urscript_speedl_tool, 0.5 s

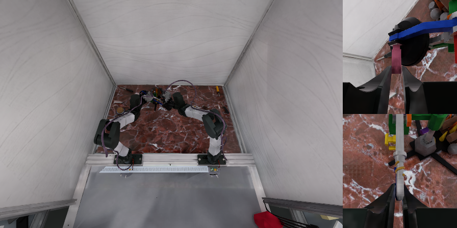R -53 830 581, -78 39 49, 52 -5 86, 8. L -238 788 635, 11 27 96, 60 75 -28, 13. Camera 964, 1 86 51, 100 -1 0

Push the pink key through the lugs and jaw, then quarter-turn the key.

speedl(in_tool([0.000, 0.000, 0.000, 0.00, 0.00, 0.00]), a=5) # right
rq_move(255) # right
speedl(in_tool([0.000, 0.009, -0.002, 0.32, 0.00, 0.55]), a=5) # left
rq_move(255) # left
